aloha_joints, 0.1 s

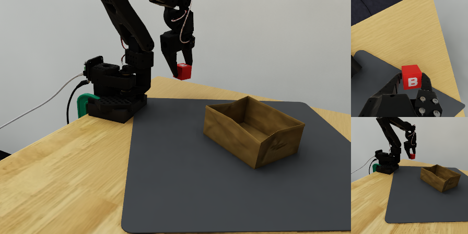R joints -65 -35 50 65 -1, 65 137 63, 7 15 -99, 48 86 16, 31. Camera 279 -501 263, -30 85 -43, 93 35 6
[-1.133, -0.602, 0.881, 1.131, -0.022, 0.27]

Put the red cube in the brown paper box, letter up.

[-1.090, -0.587, 0.827, 1.163, -0.020, 0.00]
